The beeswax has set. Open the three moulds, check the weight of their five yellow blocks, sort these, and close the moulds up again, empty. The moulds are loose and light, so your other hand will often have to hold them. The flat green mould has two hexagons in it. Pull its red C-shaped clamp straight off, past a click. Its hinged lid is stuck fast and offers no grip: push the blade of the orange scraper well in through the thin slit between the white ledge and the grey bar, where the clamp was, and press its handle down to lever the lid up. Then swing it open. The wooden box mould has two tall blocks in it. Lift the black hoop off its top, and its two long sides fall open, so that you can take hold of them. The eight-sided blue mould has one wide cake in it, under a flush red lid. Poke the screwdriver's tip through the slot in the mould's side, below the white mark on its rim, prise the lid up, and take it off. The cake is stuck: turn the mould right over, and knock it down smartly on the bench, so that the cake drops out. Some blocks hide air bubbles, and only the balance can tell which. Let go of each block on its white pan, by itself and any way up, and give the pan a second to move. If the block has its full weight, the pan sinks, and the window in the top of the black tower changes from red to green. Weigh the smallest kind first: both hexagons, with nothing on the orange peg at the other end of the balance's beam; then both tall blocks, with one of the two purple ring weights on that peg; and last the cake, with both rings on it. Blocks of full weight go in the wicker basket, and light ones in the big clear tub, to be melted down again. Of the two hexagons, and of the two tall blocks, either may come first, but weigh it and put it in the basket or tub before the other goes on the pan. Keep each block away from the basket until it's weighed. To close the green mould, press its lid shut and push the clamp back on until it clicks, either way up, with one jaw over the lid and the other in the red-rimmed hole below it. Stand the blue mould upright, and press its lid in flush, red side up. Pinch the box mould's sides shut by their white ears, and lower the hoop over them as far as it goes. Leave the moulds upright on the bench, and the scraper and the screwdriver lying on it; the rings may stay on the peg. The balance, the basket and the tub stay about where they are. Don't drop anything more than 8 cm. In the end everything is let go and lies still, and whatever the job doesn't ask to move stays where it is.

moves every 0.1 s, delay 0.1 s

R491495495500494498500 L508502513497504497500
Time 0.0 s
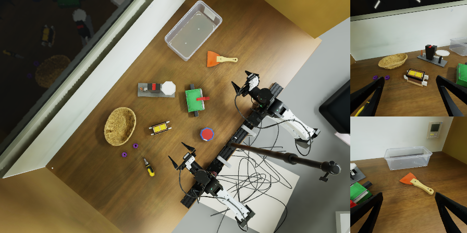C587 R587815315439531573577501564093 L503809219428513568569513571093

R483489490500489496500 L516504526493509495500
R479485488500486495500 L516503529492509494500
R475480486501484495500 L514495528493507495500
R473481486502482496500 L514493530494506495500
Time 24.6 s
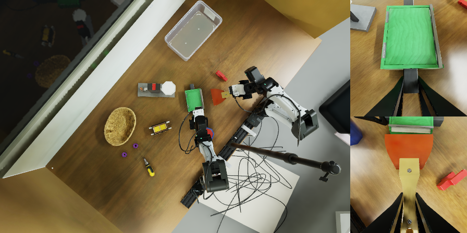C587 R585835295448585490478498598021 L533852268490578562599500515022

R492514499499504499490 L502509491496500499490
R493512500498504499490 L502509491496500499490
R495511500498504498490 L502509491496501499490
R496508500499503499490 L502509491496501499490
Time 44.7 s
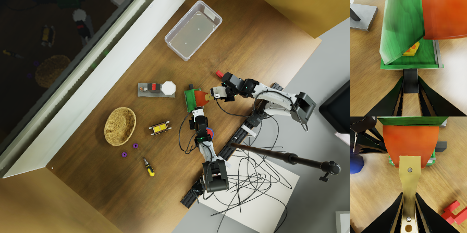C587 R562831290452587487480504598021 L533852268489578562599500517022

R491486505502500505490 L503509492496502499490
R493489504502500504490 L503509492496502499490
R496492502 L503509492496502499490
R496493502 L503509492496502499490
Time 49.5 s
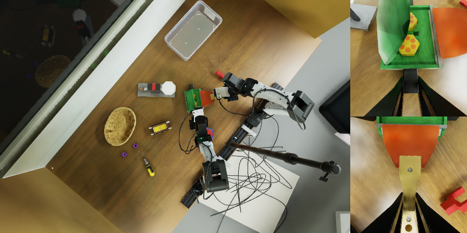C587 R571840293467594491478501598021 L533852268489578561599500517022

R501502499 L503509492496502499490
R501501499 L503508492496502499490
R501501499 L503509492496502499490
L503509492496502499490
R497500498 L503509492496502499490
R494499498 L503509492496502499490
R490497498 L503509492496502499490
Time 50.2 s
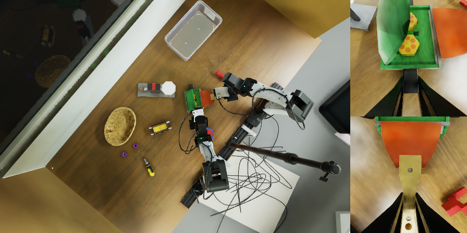C587 R571841293468594491478502598021 L533852268489578561599500517022

R487495498 L503509492496502499490
R485489500502499505490 L503509492496502499490
R485483503503500508490 L504509492496502499490
R482472504503500508490 L504509492496502499490
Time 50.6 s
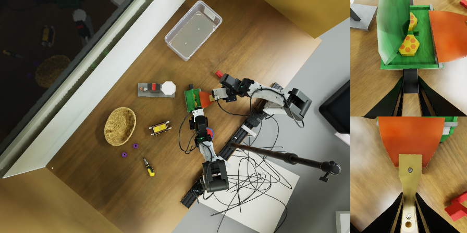C587 R569842292470595489477504597021 L533852268489578561599500517022

R478461502503500508490 L503508492496502499490
R471456501503500508490 L503508492496502499490
R467457501503501507490 L503509492496502499490
R476469502503502506490 L503509492496502499490
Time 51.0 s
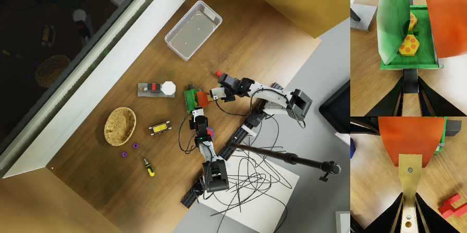C587 R564834291467594490475502597021 L533852268489578561599500517022

R485482503502502504490 L503509492496502499490
R494490503501502502490 L504509492496502499490
R494491503501502502490 L503509492496502499490
R493490503502501503490 L503509492496502499490
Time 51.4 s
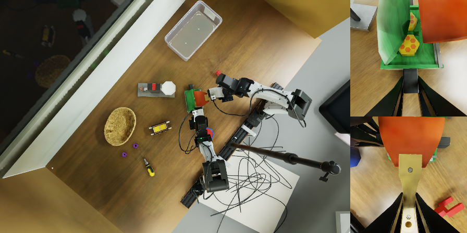C587 R561830291465593490476501597021 L533852268489578561599500517022

R493489504502501503490 L504509492496502499490
R494491503502501503490 L503509492496502499490
R496493502 L503509492496502499490
R499496501 L503508492496502499490
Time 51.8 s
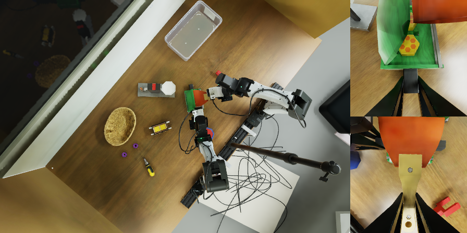C587 R560829291464593492477500597021 L533852268489578561599500517022

R499496501 L503509492496502499490
R499496501 L503509492496502499490
R499497501 L504509492496502499490
R499498500 L504509492496502499490
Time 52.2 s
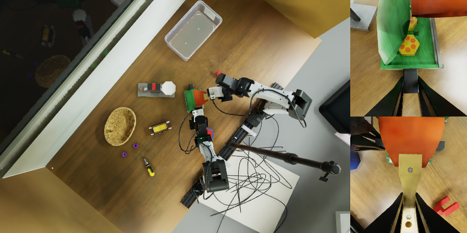C587 R560828291463593492478499597021 L533852268489578561599500517022

L503509492496502499490
L503508492496502499490
L503508492496502499490
R510492505501501499490 L504509492496502499490
R521485511503502498490 L503509492496502499490
R527484512504502496490 L503509492496502499490
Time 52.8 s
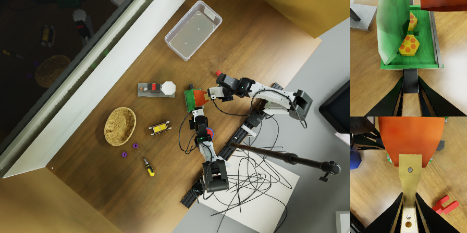C587 R561827291464593492478500598021 L533852268489578561599500517022

R527487512504501494490 L503509492496502499490
R528493509503499492490 L503509492496502499490
R528495509503499491490 L503509492496502499490
R517510504502497492490 L503509492496502499490
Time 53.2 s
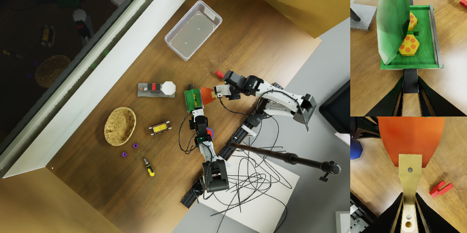C587 R571822293471595495481499598021 L533852268489578561599500517022

R506523500501496494490 L503509492496502499490
R502532496499497494490 L503509492496502499490
R507532493497497492490 L504509492496502499490
R508531493497498492490 L503509492496502499490
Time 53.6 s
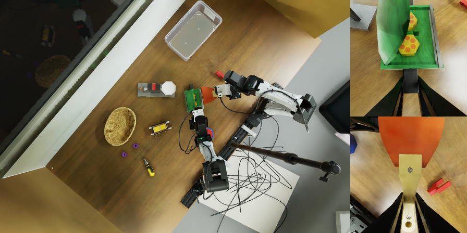C587 R571825295473596497479497598021 L533852268489578561599500517022

R505529495498499495490 L503509492496502499490
R506530495497499494490 L503509492496502499490
R508528494497500494490 L504508492496502499490
R507525495497500494490 L503508492496502499490
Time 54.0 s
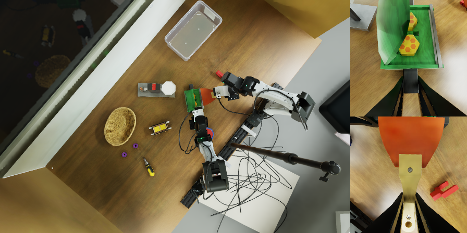C587 R570829294473596497477497597021 L533852268489578561599500517022

R506523495498500495490 L503509492496502499490
R505523496498500495490 L503509492496502499490
R506522496498500495490 L504509492496502499490
R506523496497500495490 L503509492496502499490
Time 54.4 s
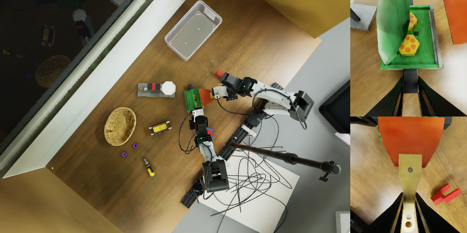C587 R569833294473596497477496597021 L533852268489578561599500517022

R507521495497500495490 L503509492496502499490
R509519495497500494490 L503508492496502499490
R510516494497500494490 L503509492496502499490
R510515495497500495490 L504509492496502499490
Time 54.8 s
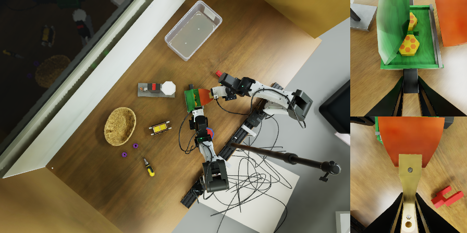C587 R568834295473596497477497597021 L533852268489578561599500517022

R510515495498500495490 L504509492496502499490
R510515495497500495490 L503509492496502499490
R508512496498500496490 L503508492496502499490
R504506498 L503509492496502499490
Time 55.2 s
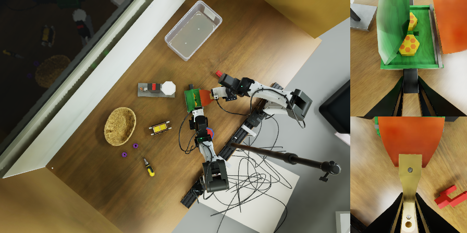C587 R569837294476597495477499597021 L533852268489578561599500517022

R502503499 L504509492496502499490
L504509492496502499490
L503508492496502499490
L503508492496502499490
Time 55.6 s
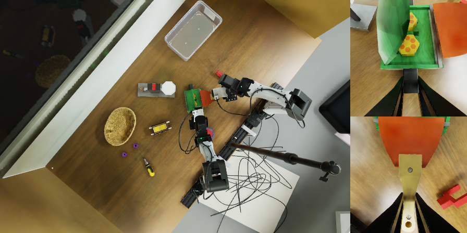C587 R570838293477597495477500597021 L533852268489578561599500517022

L504509492496502499490
L503509492496502499490
R502505499499500497490 L503509492496502499490
R503510498497500495490 L503509492496502499490
R503509498498500496490 L503509492496502499490
R501504499 L503509492496502499490
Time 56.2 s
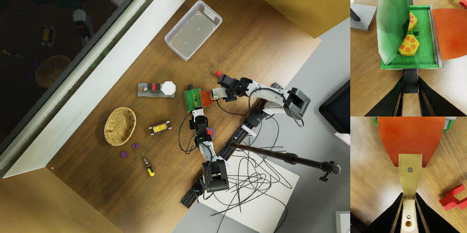C587 R571840293480598494477502597021 L533852268489578561599500517022

R501502499 L504509492496502499490
R501501499 L504509492496502499490
R501502499 L503509492496502499490
R501501499 L503508492496502499490
R498500498 L503508492496502499490
R494499498 L503509492496502499490
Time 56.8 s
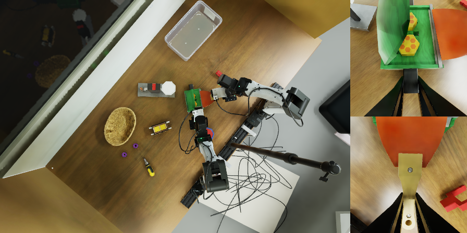C587 R571840293480598493477502597021 L533852268489578561599500517022

R490498498 L503509492496502499490
R487495499 L504509492496502499490
R484488501501500505490 L503509492496502499490
R483482502503500509490 L503509492496502499490
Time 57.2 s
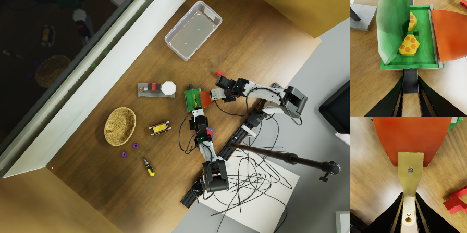C587 R570842292483598493478503597021 L533852268489578561599500517022

R480470503503501509490 L504509492496502499490
R476460502503501508490 L504509492496502499490
R470456502502501507490 L504509492496502499490
R467457502502501507490 L503509492496502499490
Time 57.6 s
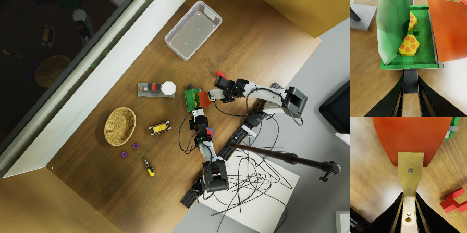C587 R566837291481598493477502597021 L533852268489578561599500517022

R475470503502501506490 L503508492496502499490
R485483503501501504490 L504509492496502499490
R494490503 L503509492496502499490
R494490503 L504508492496502499490
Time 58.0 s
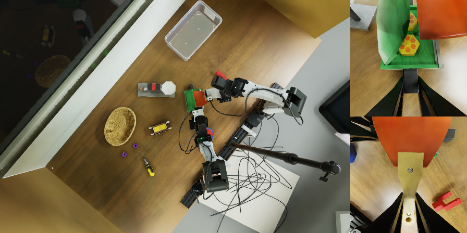C587 R561830291478597494477501597021 L533852268489578561599500517022

R493490503501501503490 L504508492496502499490
R493489503501501503490 L503509492496502499490
R495491503 L503509492496502499490
R497494502 L504509492496502499490
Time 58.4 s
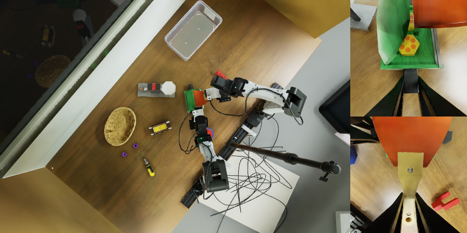C587 R560829291477597494478500598021 L533852268489578561599500517022

R499497501 L504509492496502499490
R499497501 L504509492496502499490
R499497501 L503508492496502499490
R499498501 L504508493496502499490
R499498501 L504509492496502499490
R499498501 L504509492496502499490
R499498501 L503509492496502499490
R499498500 L503509492496502499490
L504508492496502499490
R499498500 L504509492496502499490
L504509492496502499490
L503509492496502499490
L503509492496502499490
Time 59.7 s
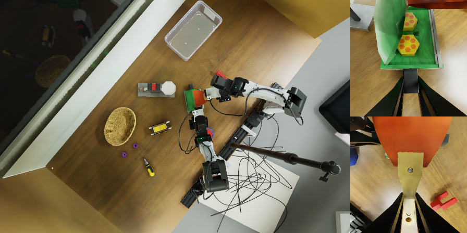C587 R559828291476597495478500598021 L533852268489578561599500517022

L504509492496502499490
L503509492496502499490
L503508492496502499490
L502504496498501500490
L500500500500500500490
L499494506503498501536
L498487512506496501536
L498486512506497501526
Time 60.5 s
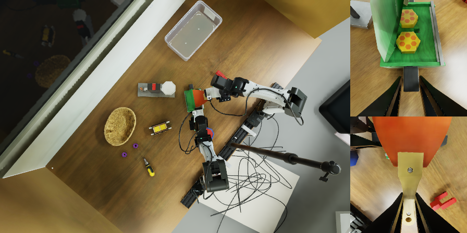C587 R559827291476597495478500598021 L533853266488580560598501517044

L497480518508498500500
R495502499499500494490 L498470521511499500500
R489502498498500488490 L499459524515500500500
R486503498499499490490 L500449515513501500500
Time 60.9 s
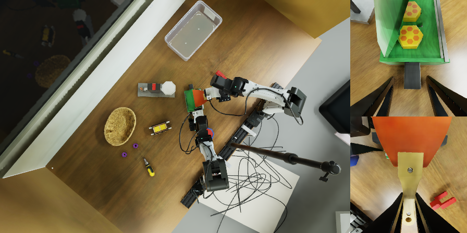C587 R558827291478597494478501598021 L532854265486580558598503519057

R488504498500500494490 L502442508512502500500
R494504498500500496490 L502441506512502499500
R495504498500500496490 L502447508511503499500
R497504498500500496490 L503456510511503499500
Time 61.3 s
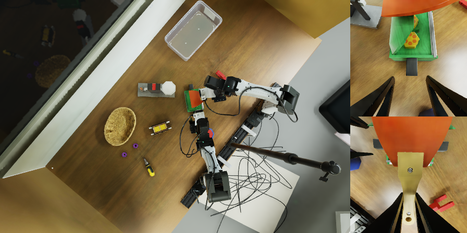C587 R554826290482598493478503597021 L533846262486580558598503519057

R495504497500500496490 L502461517512503500500
R492503497499500497490 L501465520512503500500
R491504498499500497490 L501468520511503499500
R495504498499500497490 L501468521512503499500
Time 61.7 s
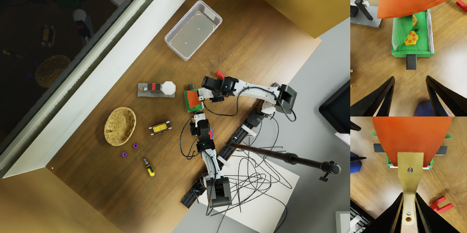C587 R551826290483598494478502598021 L533844259486581557598503519057

R496505497500500496490 L501467522513503500500
R495505497500499496490 L500467522513503500500
R493505497500499497490 L500470520511502500500
R494505498500500497490 L499479515508501499500
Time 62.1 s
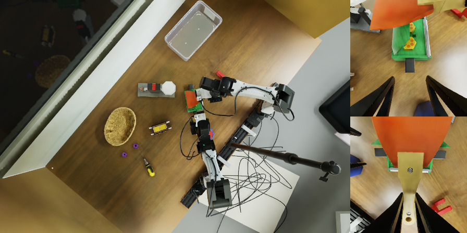C587 R548825290483598493478503597021 L534840262487578562598502518057

R496505498500500497490 L499488509505500500500
R498505498500500497490 L499495503
R501506499500500496490 L500498501
R501506499500500496490 L500498501
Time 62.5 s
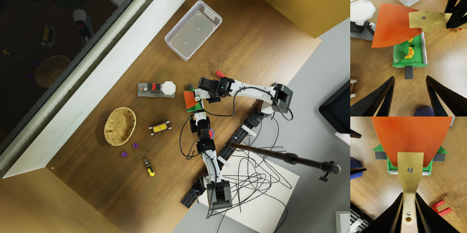C587 R547825289483598494478503598021 L534836264488575565599501517057

R501506499500499497490
R502506499499499497490
R502505499
R501504499
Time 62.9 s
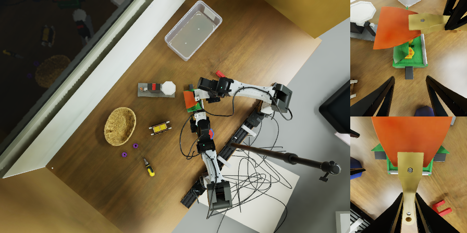C587 R547826289484598494478503598021 L533836264488574566599501517057

R501504499
R502504499
R502504499
R502504499
R502504500
R502503500
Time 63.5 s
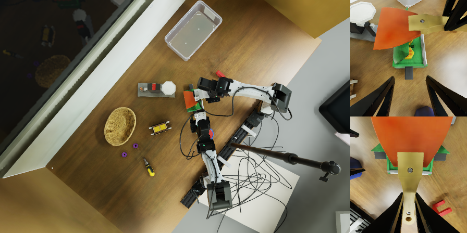C587 R547826289485599493478503598021 L533836265488574566599501517057

R502502500
hold
hold
hold
R508483506501501501490
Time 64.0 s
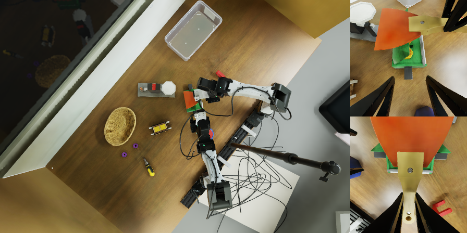C587 R547826289485599493478503598021 L533836265488574566599501517057

R515466512501502503490
R524467513501501504490
R526469513502501508490
R518477507502500508490
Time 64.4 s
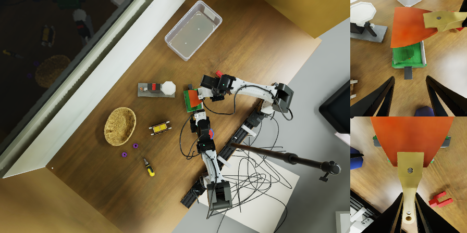C587 R553824291491599492479506598021 L533836265488574566599501517057

R525488503501499504490
R530493504500499503490
R533498506501500505490
R529500507501500507490
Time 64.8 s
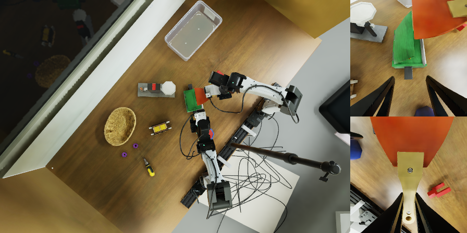C587 R561821293489599493479504598021 L533836265488574566599501517057

R517513503500499505490
R505520502500499503490
R501523499
R500515499498500501490
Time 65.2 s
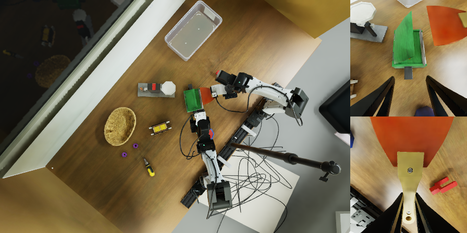C587 R569826295488599494478503598021 L533836265488574566599501517057

R494506498
R487499497499500503490
R482495497500500505490
R480492497501500506490
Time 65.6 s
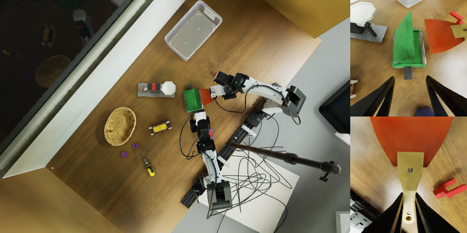C587 R570832294492599492477506597021 L533836265488574566599501517057

R480489499501501506490
R479488500501502506490
R479488501501502506490
R480488500502502506490
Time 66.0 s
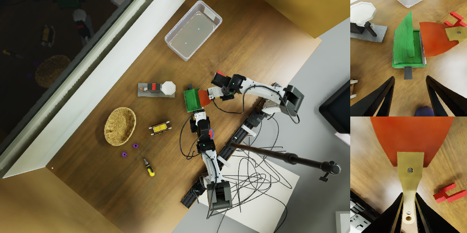C587 R567832293492599492476506597021 L533836265488574566599501517057

R481488500502502506490
R484488502502502506490
R486489504502502506490
R488489504502502506490
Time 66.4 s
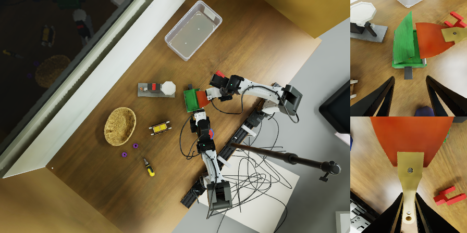C587 R565832292492599492475506597021 L533836265488574566599501517057

R488489504502502506490
R488489504502502506490
R488489504502502506490
R491491503501502505490
R495493501501501503490
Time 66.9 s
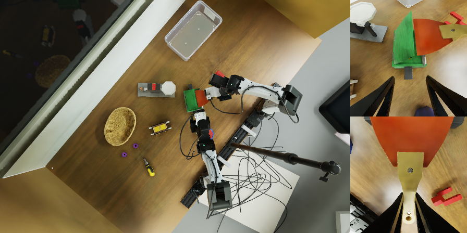C587 R563831293489599493476504597021 L533836265488574566599501517057

R497495500
R498495500
R499496500
R499497500
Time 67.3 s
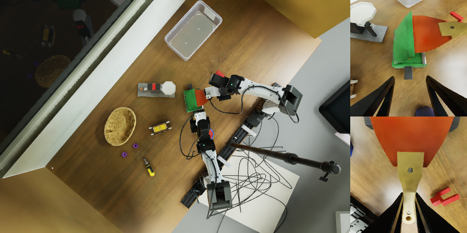C587 R562830293487599493477503597021 L533836265488574566599501517057

hold
hold
R494499498
R488499497
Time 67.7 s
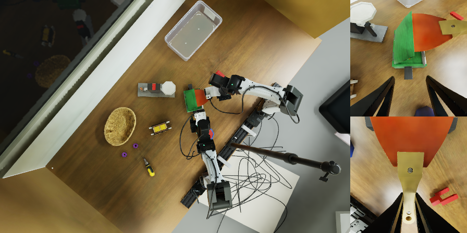C587 R562829293486599494477503597021 L533836265488574566599501517057

R483499497
R482502497
R484504497498501497490
R485505497498502497490
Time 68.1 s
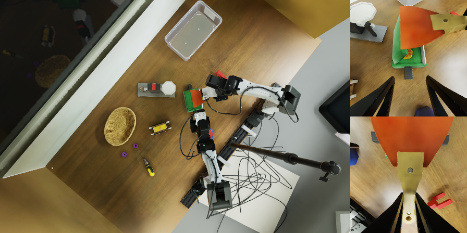C587 R555826292483598494475501597021 L533836265488574566599501517057

R487506497498502497490
R489507496498501496490
R492507497499501496490
R497508497499501496490
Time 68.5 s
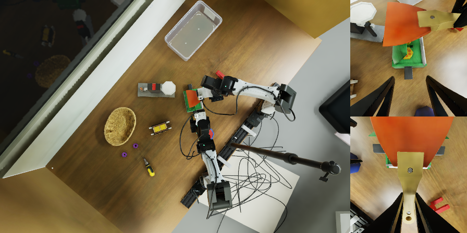C587 R550825291482598494476501597021 L533836265488574566599501517057

R499508498499501495490
R497509499499501495490
R495509499499500495490
R496509498499500495490
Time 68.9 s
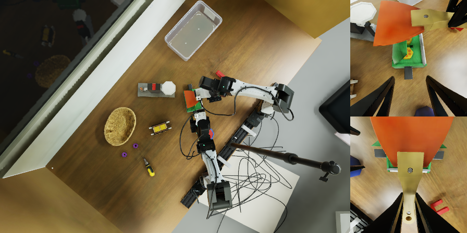C587 R547825290482598494476501597021 L533836265488574566599501517057

R499509499499500495490
R502510499499501495490
R503510500499501495490
R504510500499501495490
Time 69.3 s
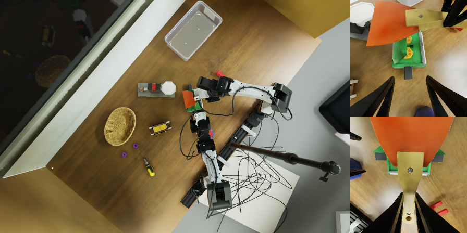C587 R545825290482598494476502597021 L533836265488574566599501517057

R504510500499500495490
R504510500499500495490
R503508500500500496490
R502504500
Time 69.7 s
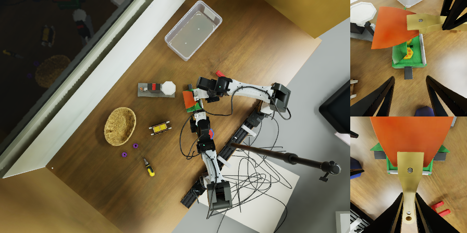C587 R546826290485599493477503597021 L533836265488574566599501517057

R502504500
R502504500
R502503500
R502503500
R501503500
R501503500
R501502500
R501502499
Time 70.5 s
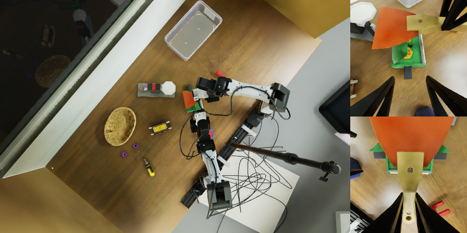C587 R546826290485599493477503597021 L533836265488574566599501517057

hold
hold
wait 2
R508484505500501502490
R515466511500501504490
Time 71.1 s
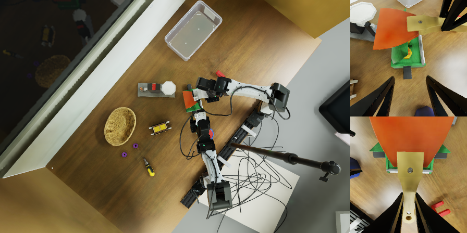C587 R546827290486599494477503597021 L533836265488574566599501517057

R526467512500501504490
R528469513501500507490
R519477508501499508490
R526489504500498505490
